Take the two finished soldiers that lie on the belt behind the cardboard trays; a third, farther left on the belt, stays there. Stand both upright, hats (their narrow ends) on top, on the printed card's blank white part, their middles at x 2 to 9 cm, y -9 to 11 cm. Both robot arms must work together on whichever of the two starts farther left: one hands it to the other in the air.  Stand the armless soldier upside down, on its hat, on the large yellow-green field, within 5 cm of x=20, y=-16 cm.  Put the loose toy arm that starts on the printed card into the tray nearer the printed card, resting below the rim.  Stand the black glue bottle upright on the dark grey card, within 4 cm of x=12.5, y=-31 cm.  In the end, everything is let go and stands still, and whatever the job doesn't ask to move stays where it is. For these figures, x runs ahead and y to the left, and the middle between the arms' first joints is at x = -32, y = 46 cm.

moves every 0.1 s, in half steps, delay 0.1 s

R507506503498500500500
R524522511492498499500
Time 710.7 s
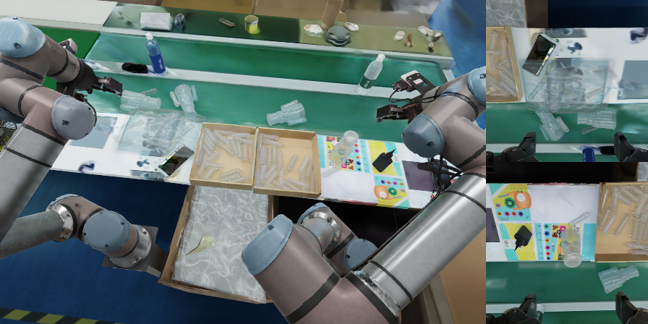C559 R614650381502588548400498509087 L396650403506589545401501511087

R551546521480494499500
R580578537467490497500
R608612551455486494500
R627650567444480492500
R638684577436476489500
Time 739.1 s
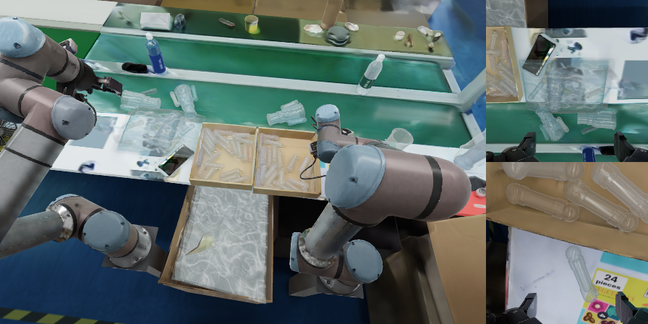C559 R603738390539591488489517598087 L396650403506589545401501511087

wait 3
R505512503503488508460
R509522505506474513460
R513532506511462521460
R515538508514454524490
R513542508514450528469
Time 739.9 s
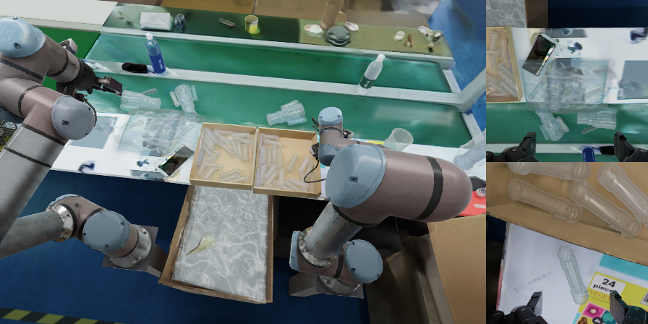C559 R604740391535593493480515597069 L396650403506589545401501511087

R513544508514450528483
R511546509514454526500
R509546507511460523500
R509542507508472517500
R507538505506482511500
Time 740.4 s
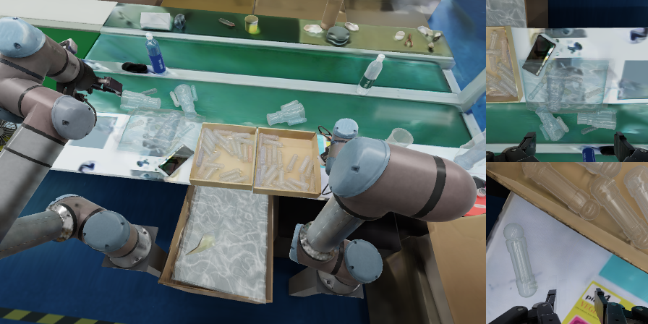C559 R606747392521597507456503590045 L396650403506589545401501511087

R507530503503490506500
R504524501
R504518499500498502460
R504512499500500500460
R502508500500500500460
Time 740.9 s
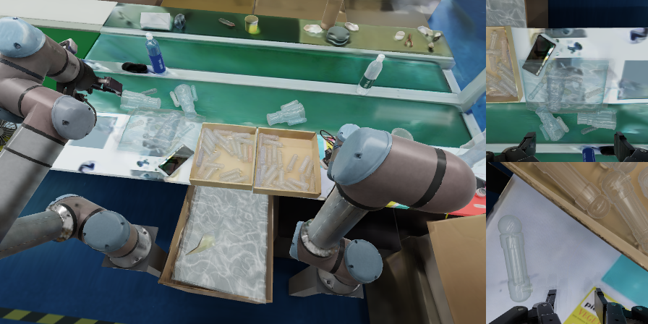C559 R606751393517598510450500587045 L396650403506589545401501511087

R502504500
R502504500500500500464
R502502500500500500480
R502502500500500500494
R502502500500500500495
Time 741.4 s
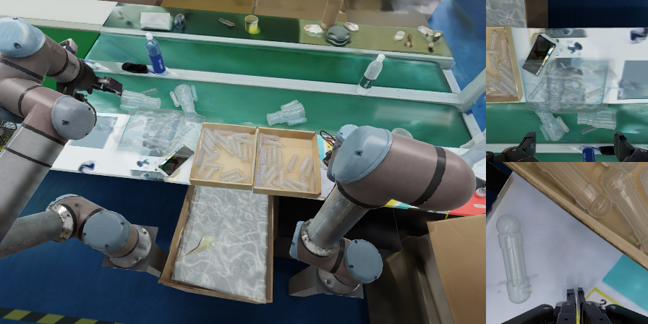C559 R606752393517598510450500587003 L396650403506589545401501511087

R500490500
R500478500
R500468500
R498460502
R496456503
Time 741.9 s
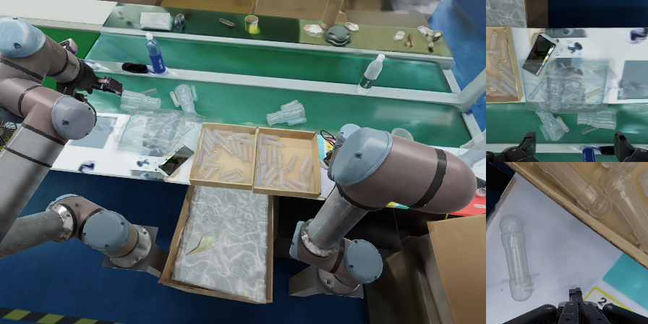C559 R607750393517598510450500587000 L396650403506589545401501511087

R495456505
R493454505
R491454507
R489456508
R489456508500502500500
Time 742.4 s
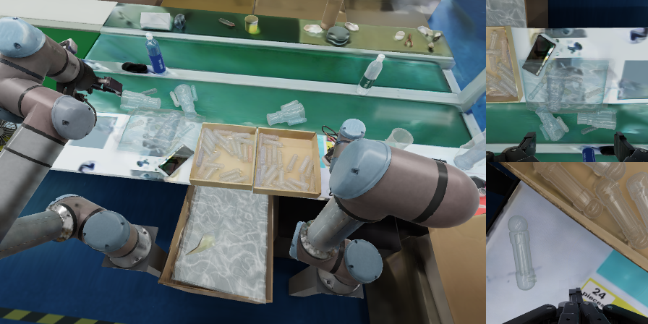C559 R606744393517598510450500587000 L396650403506589545401501511087

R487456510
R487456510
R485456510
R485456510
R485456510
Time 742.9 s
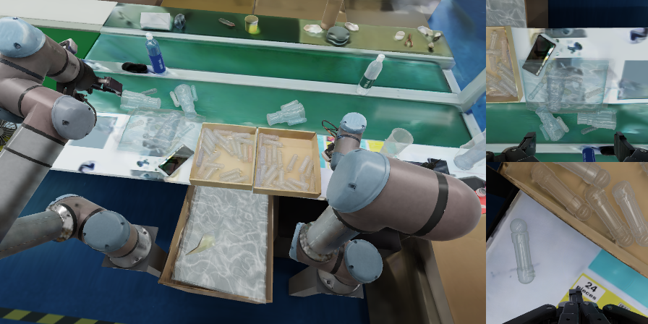C559 R604738394517598510451500587000 L396650403506589545401501511087

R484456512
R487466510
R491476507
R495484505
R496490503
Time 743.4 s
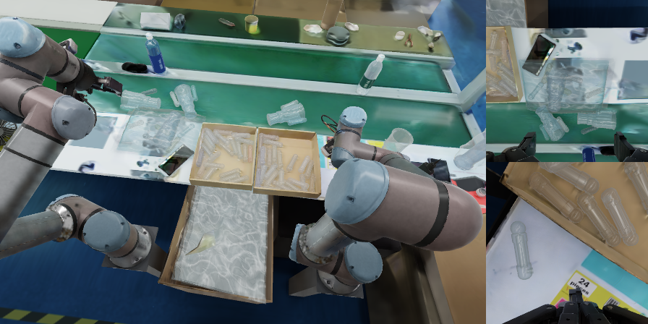C559 R602733396517598510451500587000 L396650403506589545401501511087

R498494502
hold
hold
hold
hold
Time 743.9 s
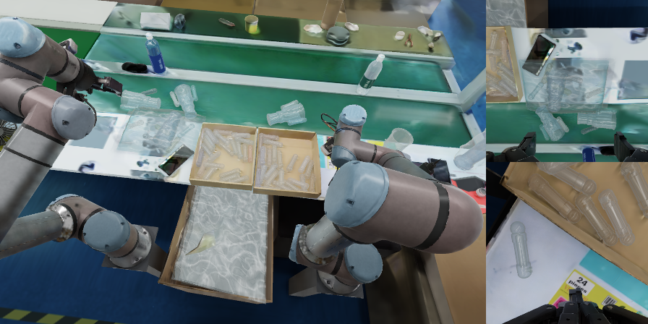C559 R602732396517598510451500587000 L396650403506589545401501511087

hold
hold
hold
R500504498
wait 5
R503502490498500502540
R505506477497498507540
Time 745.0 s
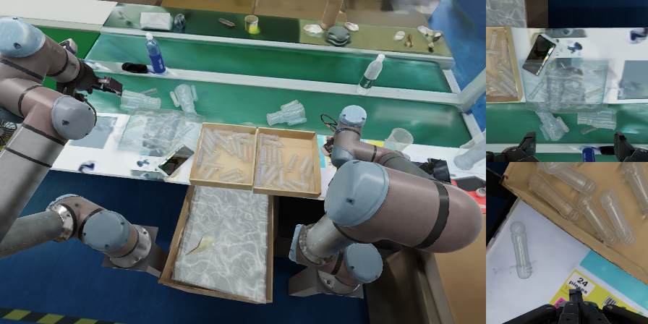C559 R602732396517598510451500587000 L396650402506589545401501511087

R506508469495496509540
R509510462493494509540
R508512458493492511536
R509512460493492511521
R508514458493492511507
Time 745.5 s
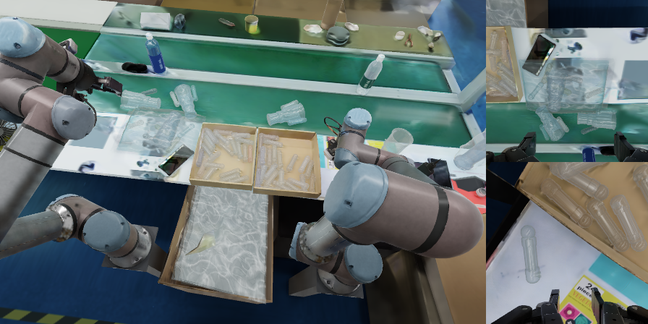C559 R603733392513599507449500586039 L396650403506589545401501511087

R508514458493492511506
R508514458493492511500
R508516458493492511500
R508516456493492511500
R508516458493492511500
